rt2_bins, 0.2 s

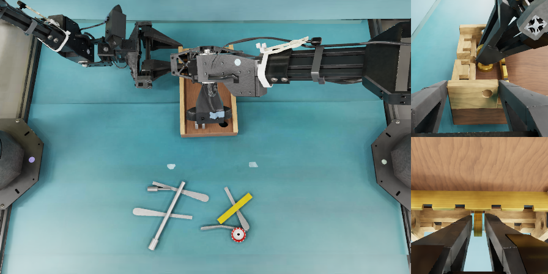R 241 2 50, 55 3 -83, -5 100 0, 7. L 252 69 52, 5 -99 -14, -100 -5 0, 45. Camera -134 -1 685, 28 1 -96, 1 -100 0

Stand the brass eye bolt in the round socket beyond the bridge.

0 128 128 129 128 128 128 170 130 130 130 128 128 130 4
